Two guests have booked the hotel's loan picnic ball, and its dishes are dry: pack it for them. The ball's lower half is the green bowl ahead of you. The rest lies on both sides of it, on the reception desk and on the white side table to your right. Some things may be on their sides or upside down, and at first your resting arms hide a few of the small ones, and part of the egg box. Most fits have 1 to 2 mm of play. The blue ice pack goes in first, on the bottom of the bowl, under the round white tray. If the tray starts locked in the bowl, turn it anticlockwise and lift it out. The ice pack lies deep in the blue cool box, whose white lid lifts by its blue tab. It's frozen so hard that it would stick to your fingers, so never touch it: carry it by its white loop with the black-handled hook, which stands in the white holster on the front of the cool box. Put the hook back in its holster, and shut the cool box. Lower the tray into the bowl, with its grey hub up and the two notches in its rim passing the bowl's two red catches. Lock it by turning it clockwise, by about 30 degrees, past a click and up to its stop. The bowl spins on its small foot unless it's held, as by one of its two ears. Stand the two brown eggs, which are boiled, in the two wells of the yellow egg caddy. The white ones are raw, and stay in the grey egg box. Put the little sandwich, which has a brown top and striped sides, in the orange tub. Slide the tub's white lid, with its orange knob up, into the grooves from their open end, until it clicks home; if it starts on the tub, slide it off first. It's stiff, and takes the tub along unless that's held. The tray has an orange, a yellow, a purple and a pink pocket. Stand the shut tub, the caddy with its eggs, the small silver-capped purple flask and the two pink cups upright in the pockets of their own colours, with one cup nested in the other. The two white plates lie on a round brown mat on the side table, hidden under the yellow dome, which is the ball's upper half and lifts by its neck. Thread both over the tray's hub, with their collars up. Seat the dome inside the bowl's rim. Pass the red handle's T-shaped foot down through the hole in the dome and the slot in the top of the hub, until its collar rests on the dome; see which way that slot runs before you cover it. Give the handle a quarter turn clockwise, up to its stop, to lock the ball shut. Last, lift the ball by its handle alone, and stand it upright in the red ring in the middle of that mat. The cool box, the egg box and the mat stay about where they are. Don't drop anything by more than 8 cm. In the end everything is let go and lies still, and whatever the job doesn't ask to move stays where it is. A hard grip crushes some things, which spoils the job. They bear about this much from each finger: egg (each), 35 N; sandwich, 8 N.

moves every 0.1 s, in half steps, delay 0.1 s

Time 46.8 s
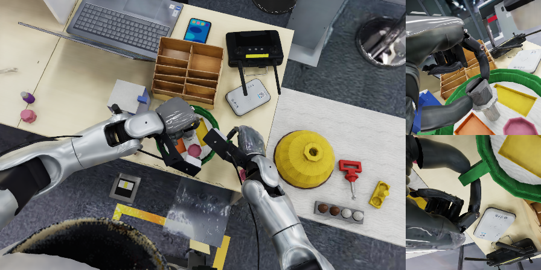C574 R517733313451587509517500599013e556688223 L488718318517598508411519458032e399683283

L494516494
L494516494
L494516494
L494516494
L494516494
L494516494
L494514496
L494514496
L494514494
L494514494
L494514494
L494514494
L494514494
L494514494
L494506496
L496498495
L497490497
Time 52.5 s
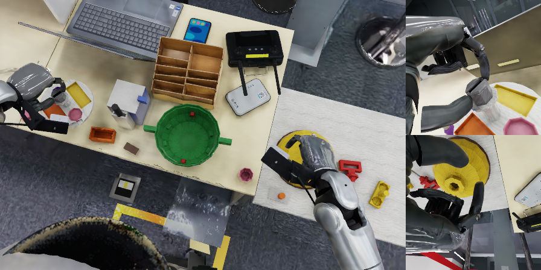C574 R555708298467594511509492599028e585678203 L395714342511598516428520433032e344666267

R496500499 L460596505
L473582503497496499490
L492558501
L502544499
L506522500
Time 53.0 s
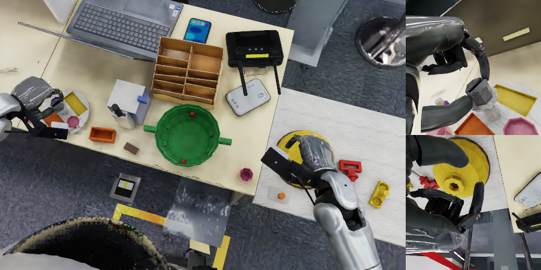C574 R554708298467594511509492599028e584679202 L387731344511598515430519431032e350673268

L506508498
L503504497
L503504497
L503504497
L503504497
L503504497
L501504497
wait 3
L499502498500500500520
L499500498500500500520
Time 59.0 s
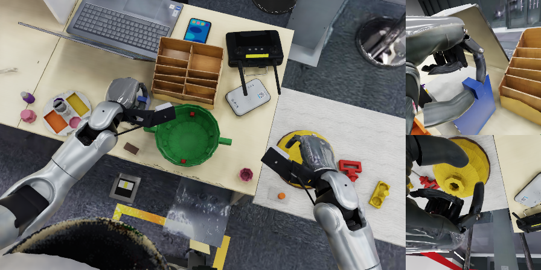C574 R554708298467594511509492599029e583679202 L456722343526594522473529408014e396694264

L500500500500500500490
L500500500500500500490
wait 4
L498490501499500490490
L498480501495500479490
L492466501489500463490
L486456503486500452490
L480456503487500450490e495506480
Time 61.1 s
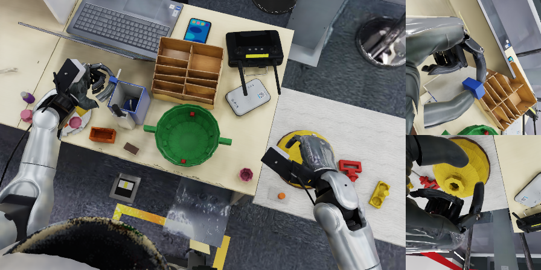C574 R554708298467594511509492599029e583679202 L436700349599511501500508400014e393695261

L458494514487500450490
L457498515484500448490
L455502516484500448490e490490527
L457508517486502448490e490486533
L453510516487502450490
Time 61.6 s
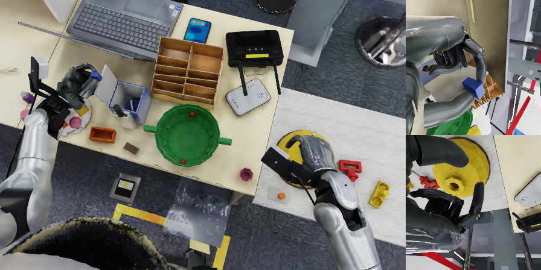C574 R554708298467594511509492599029e583679202 L426700352595468502501495400014e393694265

L463510515488500460490
L473508514492498471490
L484502510497498486490
L491498505
L494496502
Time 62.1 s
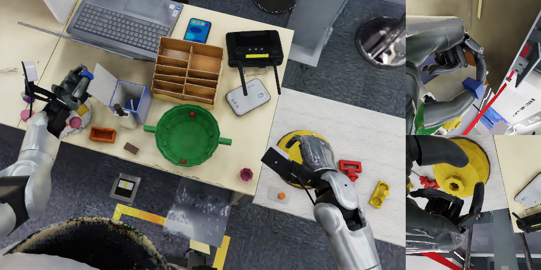C574 R554708298467594511509492599029e583679202 L419703354583445506499488401014e393691271

L496498501
L496498501
L494496502
L497498503
hold
hold
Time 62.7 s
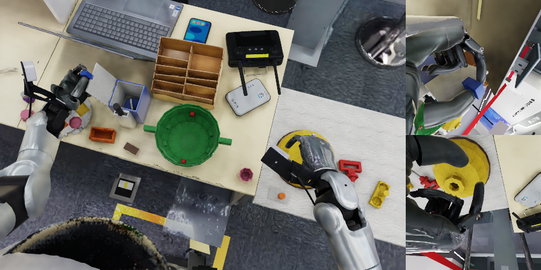C574 R554708298467594511509492599029e583679202 L419703354583445506499488401014e392691272

hold
hold
L500498500500502500524
L497500499500500500524
L496502499500500500516
L497508499
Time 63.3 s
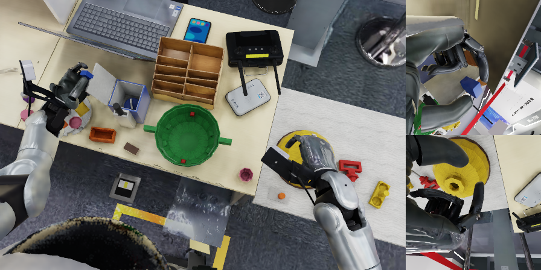C574 R554708298467594511509492599029e583679202 L418701355583444505499489401029e392690272

L495512498498502511500
L490514497497504522500
L484514495497506539500
L479514495497506552500
L477508493500506555500
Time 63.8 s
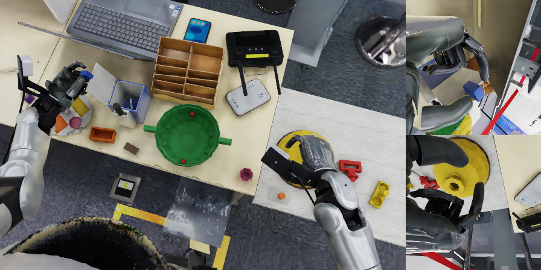C574 R554708298467594511509492599029e583679202 L416702355592461503498489401030e388691271

L478502493500506555500
L483486493502506542500
L490474495503506528500
L499456492511512526500
L506442487517518530500
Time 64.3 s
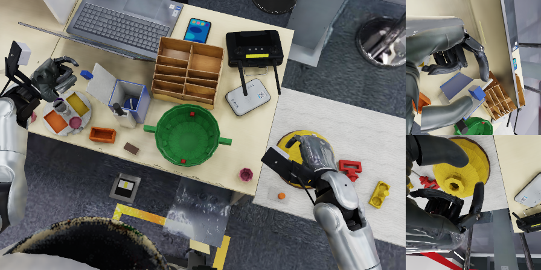C574 R554708298467594511509492599029e583679202 L413697354600497496496492400030e380691267

L515456482522522539500
L522474478528524545500
L523486475530526545500
L521492476528526545500
L521498476528526545500
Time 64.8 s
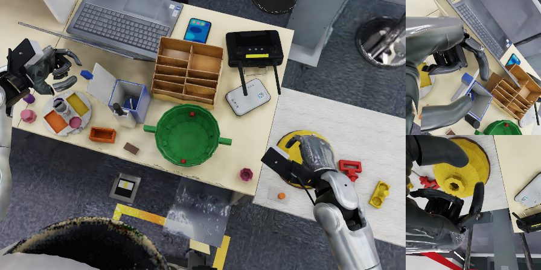C574 R554708298467594511509492599029e583679202 L420688348589539477471511405030e372686270

L523498475528526545500e463472515
L525500474528526545500e465472516
L520498478530524545500
L522500478530526545500
L526500476530526545500
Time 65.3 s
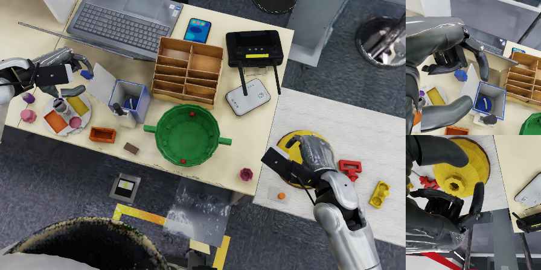C574 R554708298467594511509492599029e583679202 L426688342563573473445518418030e366681274

L524500479531526542500
L526502478531526542500
L524510479530526545500
L524516479530526543500
L516542486528522539500
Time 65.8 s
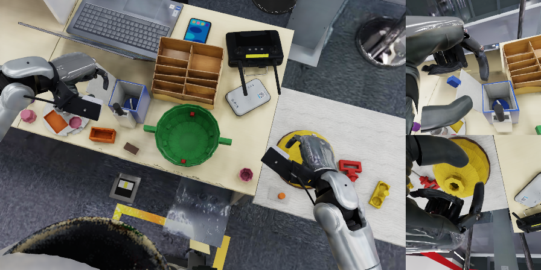C574 R554708298467594511509492599029e583679202 L434690335523596485421510440030e364675280

L512568492527520535500
L505570496517514524500
L499556503508506512500
L499532503504502505500
L500514500
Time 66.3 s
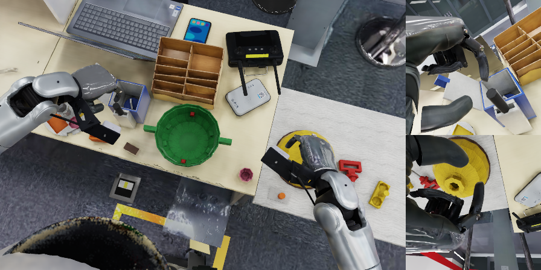C574 R554708298467594511509492599029e583679202 L436704333500600500412501452030e364674282

L500506500
L500506500
L502506499
L502506499
L500504500
hold
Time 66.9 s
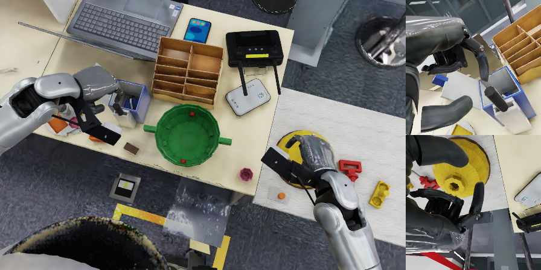C574 R554708298467594511509492599029e583679202 L436705333500600500412500452030e365674282

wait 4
L508512504500498500500
L515524507
L516530505498498501500
L514530504
L509528501
L504526499
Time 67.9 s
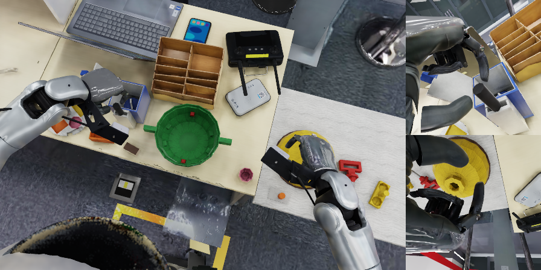C574 R554708298467594511509492599029e583679202 L439712335500600500413500451030e368676282

L502514499
L502504499
hold
hold
hold
L500500500500498500468
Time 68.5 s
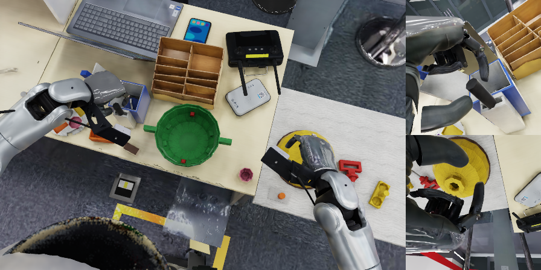C574 R554708298467594511509492599029e583679202 L439714335500600500413500451030e369677281

L500500500500498500468
L500500500500500500487
L500498500500500500487
L500498500500500500487
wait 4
L500478500
L500456500
L498430501
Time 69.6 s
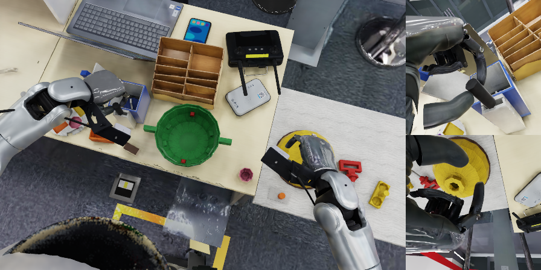C574 R554708298467594511509492599029e583679202 L439710334500600499413499450017e369676282

L497414503
L499408504
L499408504
L499422504
L498436505
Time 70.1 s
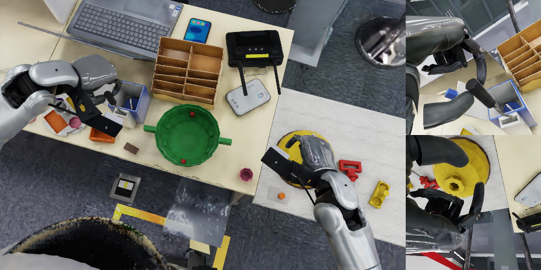C574 R554708298467594511509492599029e583679202 L439690334500600499413499450017e368672286

L499464503
L501486504
hold
hold
hold
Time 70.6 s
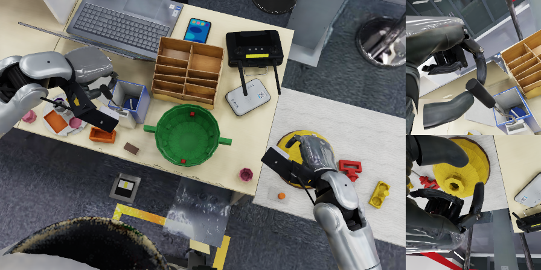C574 R554708298467594511509492599030e583679202 L439684335500600500413500450017e369670288

hold
L512502515506488498490
L524502528511478494490
L536504532512474492490
L541506534512470492490
L533510522508478493490
L525514510504488494490
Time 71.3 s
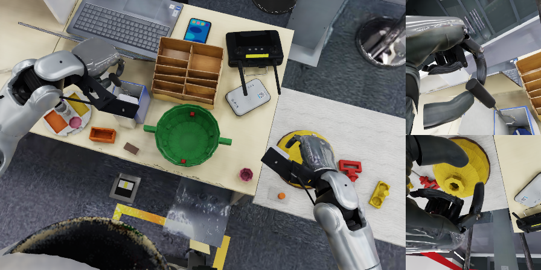C574 R554708298467594511509492599030e583679202 L445684343502599511426509433017e377675288

L510532505501494497490e500506494
L504550501e490506491
L494572500
L493588498
L492578496
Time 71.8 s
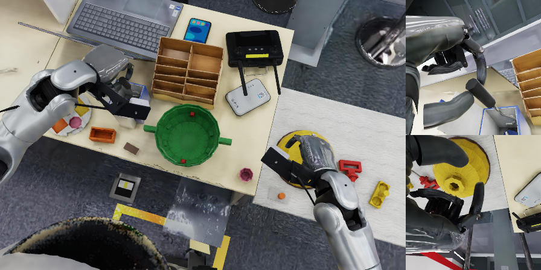C574 R554708298467594511509492599030e583679202 L448697344505599513429513431017e378678285

L493558498
L496542499
L497538497
L499522496
L501510497
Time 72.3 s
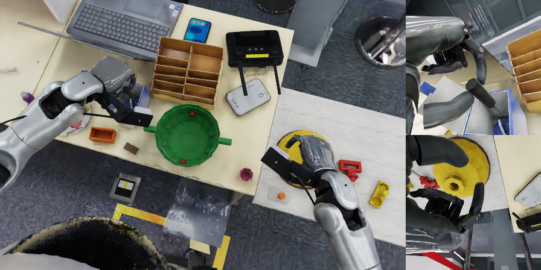C574 R554708298467594511509492599030e583679202 L447707344504599513429511430017e378680282

hold
hold
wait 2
L492502496
L486504496503498501490
L478502497
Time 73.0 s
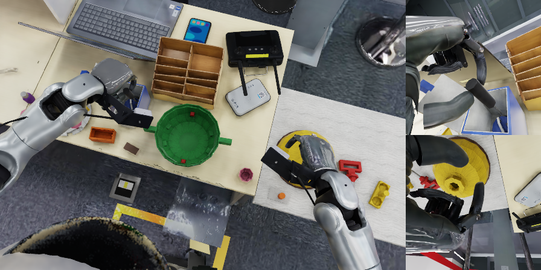C574 R554708298467594511509492599030e583679202 L446708343504599513429511430017e377681281

L475500500
L473500501
L473500501
L484488501
L492478501
